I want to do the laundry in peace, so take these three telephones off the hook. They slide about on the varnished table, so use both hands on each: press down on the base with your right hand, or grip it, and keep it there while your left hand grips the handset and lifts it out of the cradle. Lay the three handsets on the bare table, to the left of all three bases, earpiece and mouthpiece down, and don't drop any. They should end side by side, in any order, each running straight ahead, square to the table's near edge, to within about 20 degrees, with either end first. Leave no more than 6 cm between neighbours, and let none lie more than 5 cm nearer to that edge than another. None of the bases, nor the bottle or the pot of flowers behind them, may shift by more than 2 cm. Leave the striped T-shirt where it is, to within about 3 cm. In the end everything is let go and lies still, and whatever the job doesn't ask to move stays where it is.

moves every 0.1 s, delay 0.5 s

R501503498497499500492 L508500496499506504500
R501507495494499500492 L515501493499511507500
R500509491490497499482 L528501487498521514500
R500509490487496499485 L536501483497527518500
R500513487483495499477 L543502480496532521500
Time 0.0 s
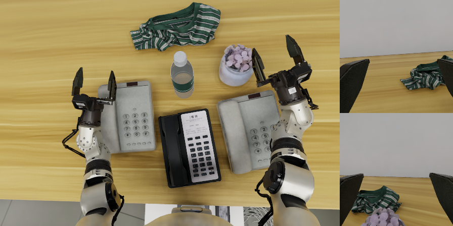C574 R544619322464466587592506540081e543617244 L437629317515474595599504486081e446625235

R501515486481495499484 L545502479496533521500
R502518483478495499476 L545503478496534522500
R503520481476495500483 L543504477496533522500
R504523476473495500477 L543505477496533522500
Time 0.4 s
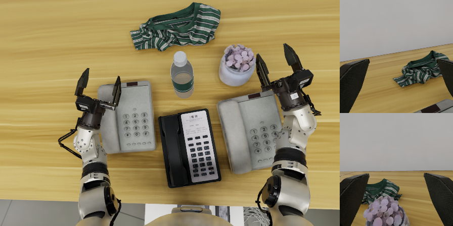C574 R546624319464474590591510540064e544622237 L444630313533478592594513470081e444625232

R505526473471496501485 L542503477496533521500
R506529468466497501485 L541503477496532522500
R507531464463497501491 L539503477496532522500
R507531462462498501490 L538503477496531524500
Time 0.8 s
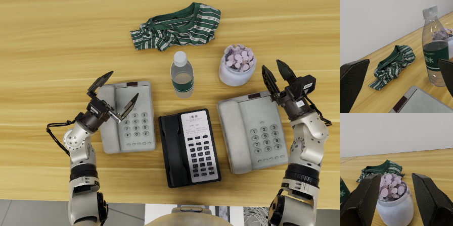C574 R547631313459498591589519541033e547626228 L460631305570495571568533435081e440624231

R507530462463500501495 L535502478497530525500
R505523469471501501500 L532501478497527528500
R505515477479501500500 L529500479498525529500e498474525
R503508487489500501500 L526499480498523532500e500469526
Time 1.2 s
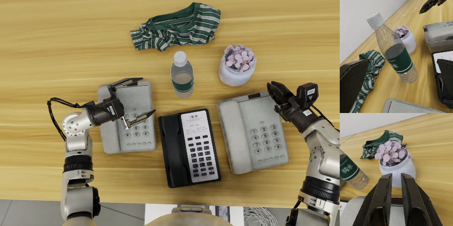C574 R549640304454531583587533536008e553625223 L475632296591518537526543414081e437620235

R503503494495500501500 L525498480498521532500
R502500498 L524496481498518533500
R502499499 L519495483501516535500
R503498499 L517494486504514535500e526456527
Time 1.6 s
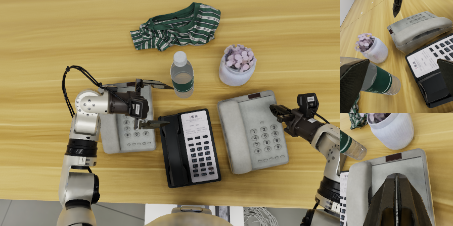C574 R550650292453561564587545521000e558621223 L488632288588548502479542412081e439614243

R503498500 L516495487505514535500
R502499500 L518501488508514533500
R502499500 L521506490511514532500
L523513496517514528500
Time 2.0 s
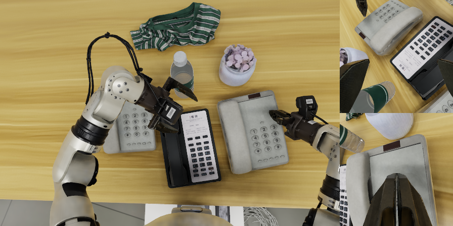C574 R550651290452565559586547518000e559620223 L497630280560578481441527424081e443603253

L526517500522515524500
L530525507528516516500e548490491
L533528512531517510500e545495487
L531532514531517505500
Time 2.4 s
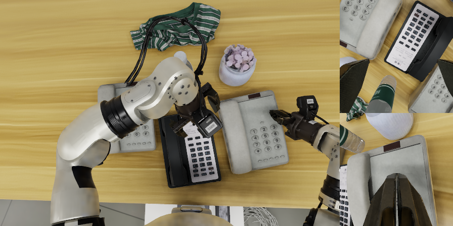C574 R551651290452565559586547518000e559620223 L504629275518597483419505442081e456588261

L531534515530517501500
L525524516524512498500
L519515514518508497500
L510504512511502497500
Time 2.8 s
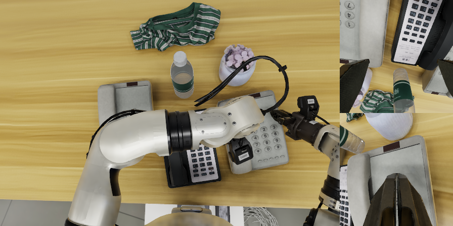C574 R551651290452565560586547518000e559620223 L514637272490599509407494464081e474583259

L505499509506500498500
L503497507503498498500
L504497505501498498500
L504496504501499497500
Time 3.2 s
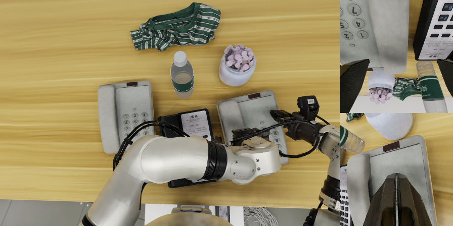C574 R551651290452565560586547518000e559620223 L525649274493591542401499486081e486587254

L504496503
L504497501
L502498502
L501499502
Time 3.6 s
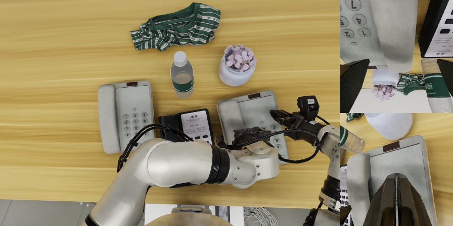C574 R551651290452565560586547518000e559620223 L525650276494589546401499487081e487588253

hold
hold
hold
hold
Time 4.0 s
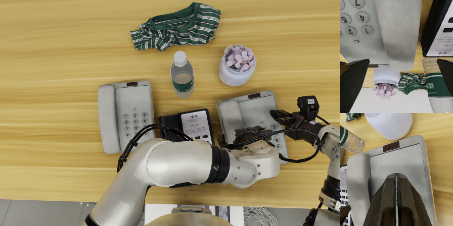C574 R551651290452565560586547518000e559620223 L526649276495588546401502487081e487588253

R499508502 L500508499500498501500
R498515504 L501516498500496501500
R498523501 L500523501500495501500
R497525497 L499526504501496501500
R498522495 L498524505
R499519494 L498520505
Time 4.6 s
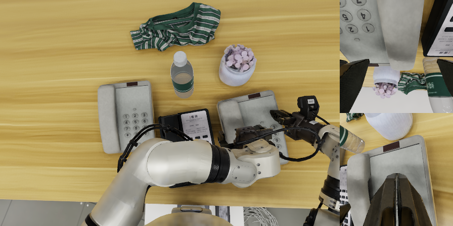C574 R551651290452564560586547518000e559620223 L526649277495589546401502486081e487589253

R499512496 L498510505502501501460
R498511496 L499504504502501501460
R499510495497500500500 L500501501501502501460
R499510494496500500500 L499501501501501501460
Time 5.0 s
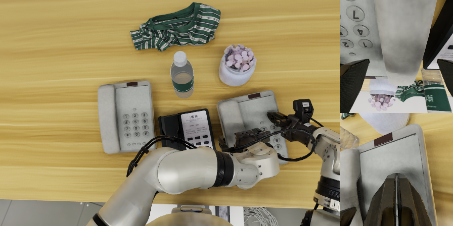C574 R551658290453564560586548517000e558621222 L527658275493589544402502481081e489594250

R499510494496500500500 L499501500500501501460
R499510494496500499500 L499501500500501501460
R499510494496500499500 L500493500
R499510494496500499500 L499484500
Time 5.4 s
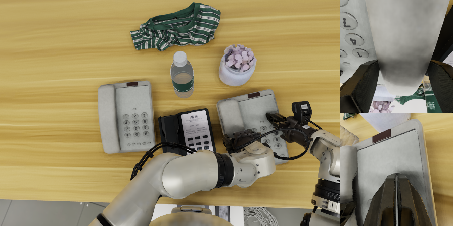C574 R551659290451561562586548520000e558622221 L527661277493589545402502481052e490598248

R500510494496500499500 L500474499
R499510494496500499500 L501468498
R499510494496500499500 L502472497
R500509495496501499500 L502478496
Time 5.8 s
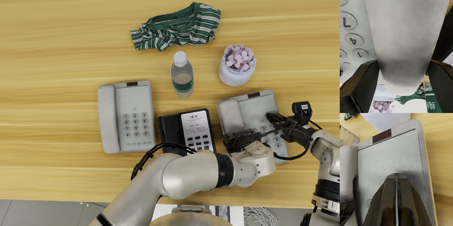C574 R551659290451561562585548521000e558622221 L527661277493589546402502481052e490597248

R500509495496501499500 L501488497
R500509495496501499500 L501493499
R500509495496501499500 L501496500
R500509495496501499500 L500496501
